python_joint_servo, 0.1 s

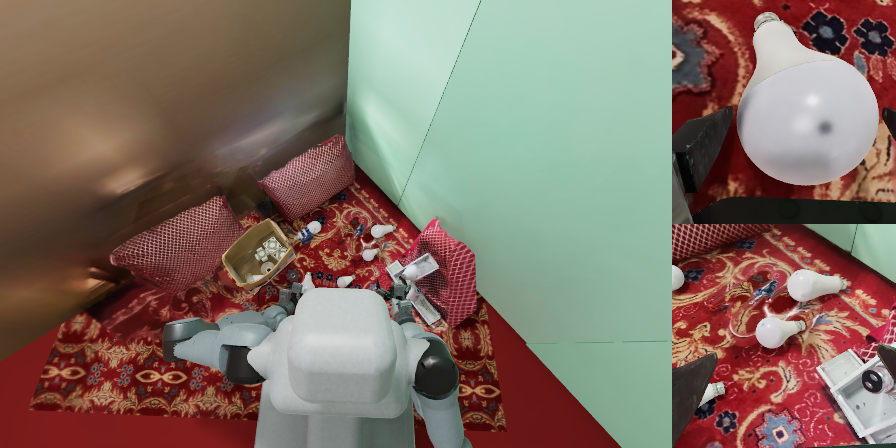R joints -114 73 28 124 11 -14 1, 309 -207 240, 82 13 -56, 16 -99 0, 101. L joints 57 -36 47 -94 -67 -10 -21, 287 162 39, 56 -33 -76, -24 -94 24, 96. Camera 22 9 1464, 40 2 -92, 4 -100 0
right.servo_j([-1.992, 1.279, 0.497, 2.160, 0.194, -0.237, 0.026])
right.gripper.move(0.101)
left.servo_j([0.993, -0.636, 0.813, -1.640, -1.177, -0.172, -0.369])
left.gripper.move(0.096)

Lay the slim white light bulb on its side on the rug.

left.servo_j([0.997, -0.607, 0.812, -1.680, -1.178, -0.173, -0.380])
left.gripper.move(0.097)
